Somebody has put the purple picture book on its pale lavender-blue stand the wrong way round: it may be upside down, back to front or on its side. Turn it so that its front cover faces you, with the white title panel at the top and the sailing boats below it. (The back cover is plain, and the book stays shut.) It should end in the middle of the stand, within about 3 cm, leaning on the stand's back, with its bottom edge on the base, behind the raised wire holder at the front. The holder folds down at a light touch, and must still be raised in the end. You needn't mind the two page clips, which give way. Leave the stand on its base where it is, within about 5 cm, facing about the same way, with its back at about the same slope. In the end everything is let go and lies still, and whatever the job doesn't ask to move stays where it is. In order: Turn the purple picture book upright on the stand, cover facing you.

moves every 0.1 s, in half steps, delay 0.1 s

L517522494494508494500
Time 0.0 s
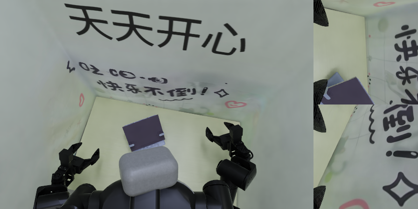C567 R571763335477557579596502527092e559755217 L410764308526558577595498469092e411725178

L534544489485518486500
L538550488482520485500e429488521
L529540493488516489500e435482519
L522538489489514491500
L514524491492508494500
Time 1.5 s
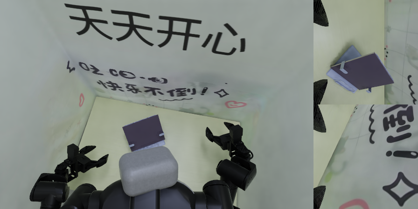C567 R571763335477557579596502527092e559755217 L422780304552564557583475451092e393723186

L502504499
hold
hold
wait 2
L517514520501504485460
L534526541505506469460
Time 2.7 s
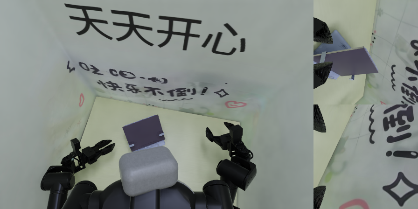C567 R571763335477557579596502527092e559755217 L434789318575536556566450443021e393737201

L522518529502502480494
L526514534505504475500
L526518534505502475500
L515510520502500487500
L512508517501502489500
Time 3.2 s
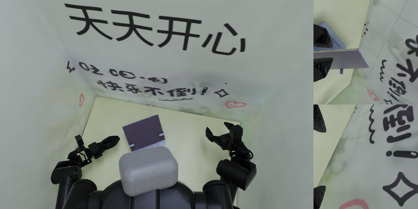C567 R571763335477557579596502527092e559755217 L439793324581522555556442440016e396745210

L512506519503502489500
L512508519503500489500
L511506515501500489500
L511506513501502491500
L508502512502502493500
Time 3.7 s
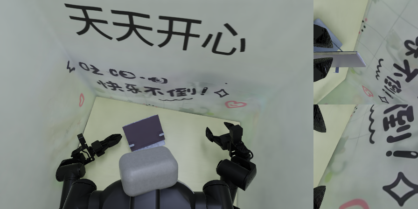C567 R571763335477557579596502527092e559755217 L441795328583513554549438439016e398748216

L507504510502500493500
L507502508502500493500
L507504508
L505502509501500496500
L504500507
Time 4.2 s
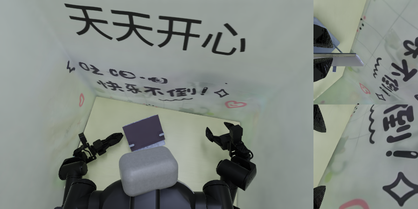C567 R571763335477557579596502527092e559755217 L443796329584509553546437438016e400750219

L503498503
L501496502
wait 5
L509496501504508492500
L515494501506516487500
L511500503503514491500
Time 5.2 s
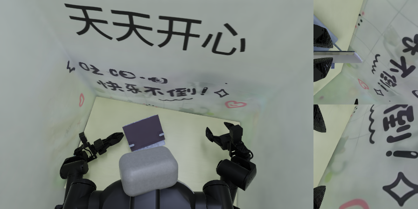C567 R571763335477557579596502527092e559755217 L445795329587503549539436434016e400751223

L508502504502510493500
L508504504502510493500
L509504503502512493500
L508502504503508495500
L508502504
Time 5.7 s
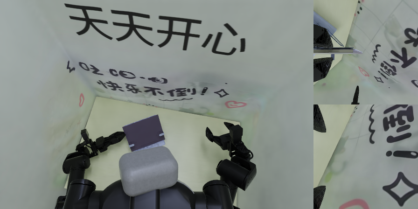C567 R571763335477557579596502527092e559755217 L447795330591496541529435430016e400753230

L506502500
L504502499
L502502499500502500484
L501502497500502500484
L502502499500500500490
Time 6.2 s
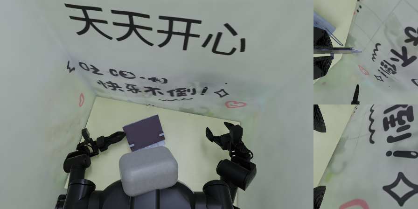C567 R571763335477557579596502527092e559755217 L447795330592495540527435429008e400753232

L500502500500500500495
L500502500500500500495
L500502500498500501495
hold
hold
hold
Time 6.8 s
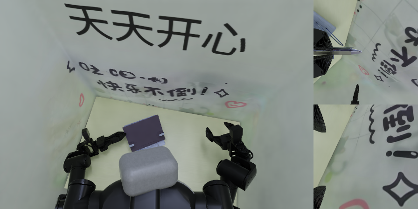C567 R571763335477557579596502527092e559755217 L448795330592495540527435429006e401753231

hold
L506488486514500506495
L512476471529500512495
L515476462531500513495
L514478460531500511495
L508488474519500507495
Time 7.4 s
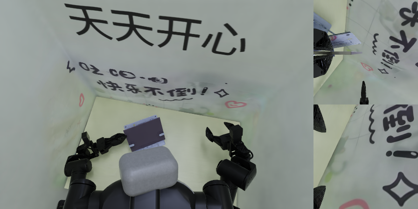C567 R571763335477557579596502527092e559755217 L450790325592495539532452418006e402752225

L507492477516500505495
L511490475521500508495
L510492474519498507495
L505496484509498503495
L504498486507500502495
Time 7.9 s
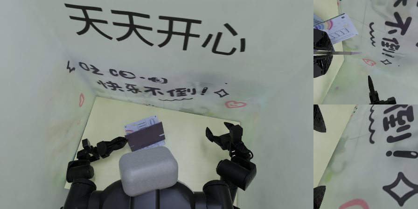C567 R571763335477557579596502527092e559755217 L452788319592494538534468412006e404752219

L506496486512500505495
L506496486509500503495e493494490
L505498488507500502495e489494493
L505498488508502504495
L505498490507500502495
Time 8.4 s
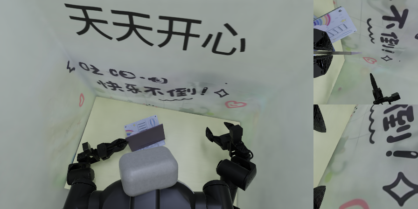C567 R571763335477557579596502527092e559755217 L453787316593494537535477409006e404751216

L505498490507500502495
L505500490507500502495
L504500492
hold
hold
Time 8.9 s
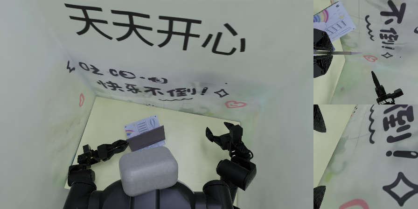C567 R571763335477557579596502527092e559755217 L454787314593494537535482408006e404751215

hold
L499500498500500500514
L500500500500500500509
L500500500500500500506
hold
hold
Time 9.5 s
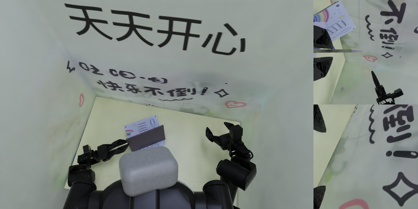C567 R571763335477557579596502527092e559755217 L454787314593494537535482408013e404751215

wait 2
L507506502496502508500
L511512503492502515500
L513510500494504514500
L508504498496504508500
L506504498496502508500
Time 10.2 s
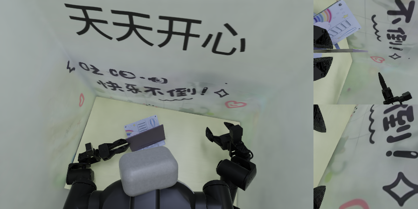C567 R571763335477557579596502527092e559755217 L456788315593503536536481409013e402749214

L508508499497502509500
L508508499497502509500
L508508499495502510500
L508508498495504510500
L508504498498504507500
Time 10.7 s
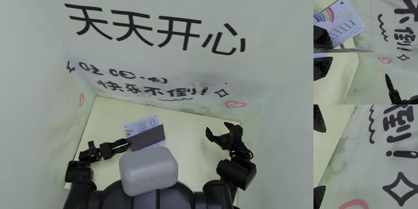C567 R571763335477557579596502527092e559755217 L457790315593512534536481409013e400748214

L504502499
hold
L499502498498500501486
L499502498498500501486
L499502498500500500492
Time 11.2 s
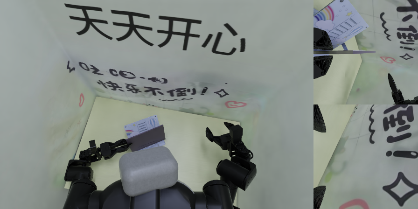C567 R571763335477557579596502527092e559755217 L458790315593513534536481409007e399748214

L500502500500500500495
L500502500500500500495
L500502500500500500495
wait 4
L497472505
L495440512
L500418515504502501495
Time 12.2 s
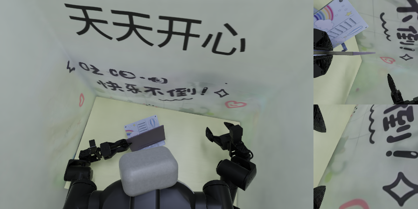C567 R571763335477557579596502527092e559755217 L458786316593514534536479409006e398747213

L508418512505504503495
L537422505509508508495
L559420502514514510495
L575422499516518510495
L577424505516518512495
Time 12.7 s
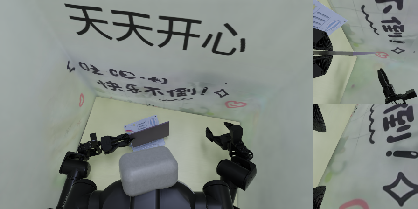C567 R571763335477557579596502527092e559755217 L467768318594518528530488405006e392745216

L574438514516518512495
L567452525518516511495
L557464526515514508495
L555468528513516508495
L558472536514516510495
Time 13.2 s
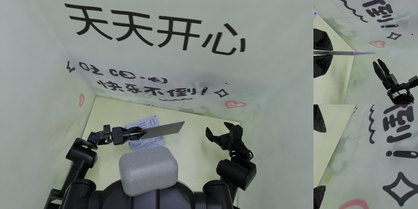C567 R571763335477557579596502527092e559755217 L482759323595524519519501402006e391747229

L554474537513514508495
L531484519552520511495
L511490507586526512495
L502504493556520509495
L501506496558520511495
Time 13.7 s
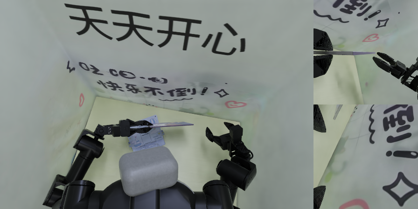C567 R571763335477557579596502527092e559755217 L490756328595528514500543410006e391748243

L500496500590526513495
L498498501600530512495
L497500503599530512495
L498496507599528512495
L499488509600528512495
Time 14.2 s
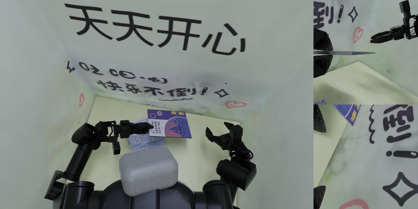C567 R571763335477557579596502527092e559755217 L490757327595529513476593471006e392748249

L497484509600528512495
L497480511602528509495
L498476513606530510495
L495480510618534513495
L490490514591540523495e405442524
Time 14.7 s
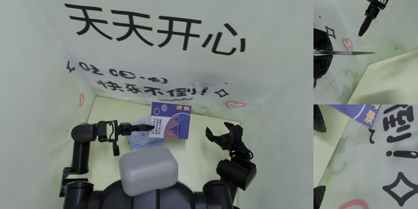C567 R571763335477557579596502527092e559755217 L491757331595527517468581550006e401750259

L493496504562550535495e417428581
L499496509529548539495e454420624
L500498532505528534495
L496502535495522531495
L496496535495522529495e505410608
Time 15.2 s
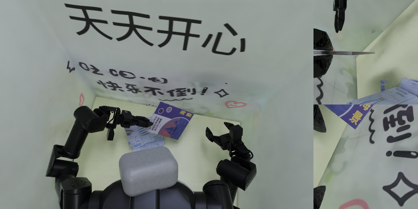C567 R571763335477557579596502527092e559755217 L489759335585552494470558576006e392734278

L490496533495522529495e500398597
L474504529495520531495
L462504525496520533495
L459502522495522531495
L451500518493522532495e513390553
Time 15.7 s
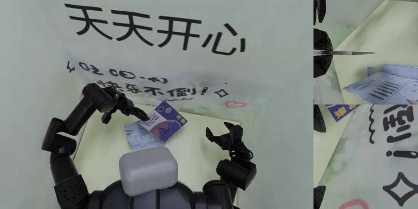C567 R571763335477557579596502527092e559755217 L483760340569569478470555578006e395714297

L444502514493520532495e516394543
L435502515495518531495
L444504510498516526495
L458502505498514520495
L476500504497508511495
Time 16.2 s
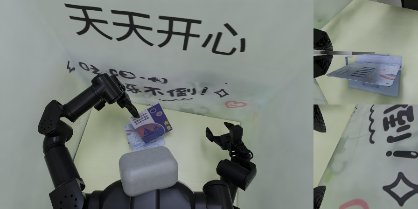C567 R571763335477557579596502527092e559755217 L469760343545582464470552580006e399693306

L480500504499506509495e511464507
L480498502499508509495e511460507
L477498505499506511495
L482500504499504509495
L488498502500504506495
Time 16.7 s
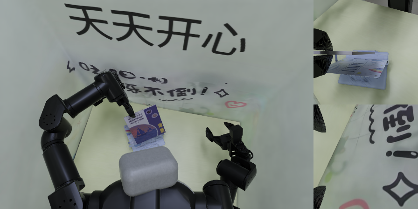C567 R571763335477557579596502527092e559755217 L463761344535585460470551581006e402685308

L490496501499504504495
L492496502499504503495e509472503
L492498502499504504495e512470505
L487498504500504506495
L492498501
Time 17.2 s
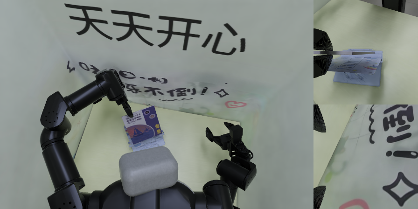C567 R571763335477557579596502527092e559755217 L460761344530586458470550581006e403682309

hold
L501496502
L503496501
L503496501
L503496501
L503496501
L502496499
L502496499
L502496499
L502496499
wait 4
L505526490
L509550482
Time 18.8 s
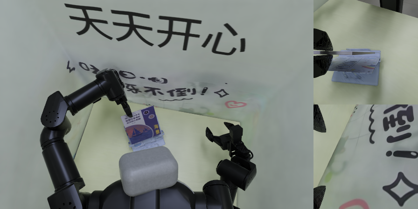C567 R571763335477557579596502527092e559755217 L460761344530586458471550582006e404681309

L504544480
L505534482
L505532484e500510500
L506534479e502510499
L500524487
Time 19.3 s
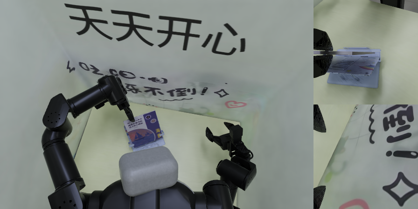C567 R571763335477557579596502527092e559755217 L462771340530586458471550581006e403686309

L500518487
L502518487
L504516486
L503512489
L501510489498500501495
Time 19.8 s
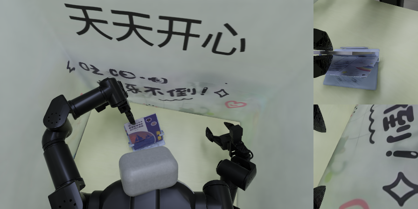C567 R571763335477557579596502527092e559755217 L463774337530586458471550581006e402688308

L501512491
L503512491
L503512491
L502508493
L500506494
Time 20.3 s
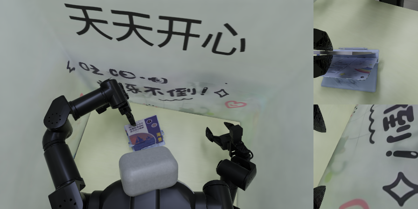C567 R571763335477557579596502527092e559755217 L463776336530586458471550581006e402689308

L499504496
L499502498
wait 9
L499506498
L499510498
L500508500
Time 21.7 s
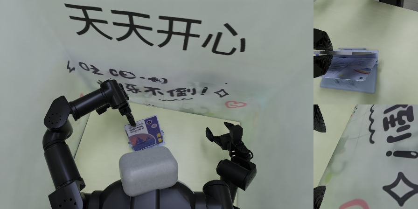C567 R571763335477557579596502527092e559755217 L463777335530585457471551581006e402690308

L501508502
L501510502
L500510500
L500510500
L500500500
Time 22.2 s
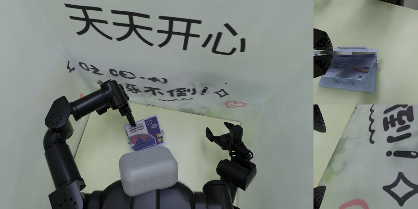C567 R571763335477557579596502527092e559755217 L463779336530585457471551581006e402690308

L500500500
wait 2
L500500500500500500520
L500500500500500500520
L500500500500500500516
L500500500500500500506
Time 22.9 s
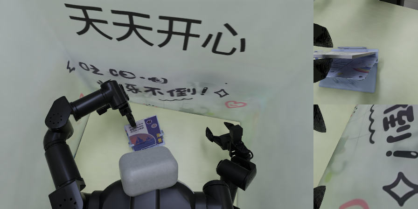C567 R571763335477557579596502527092e559755217 L463779336530585457471551581021e402690308

hold
hold
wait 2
L493508519514500506500
L486514536528500510500
L488518535518500505500
